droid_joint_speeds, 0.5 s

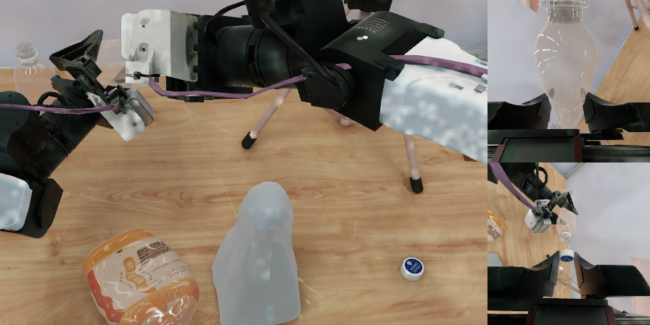R joints 42 93 87 -19 -9 -61, 375 26 312, 56 72 -42, 64 -6 76, 29. L joints -15 112 48 79 25 58, 492 137 229, 75 -62 23, -12 -47 -88, 58. Camera -121 1 707, 65 -5 -76, -7 -100 0

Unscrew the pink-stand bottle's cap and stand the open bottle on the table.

[0.00, 0.00, 0.00, 0.00, 0.01, 0.00, 1.00, 0.00, 0.00, 0.00, 0.00, 0.00, 0.00, 0.81]
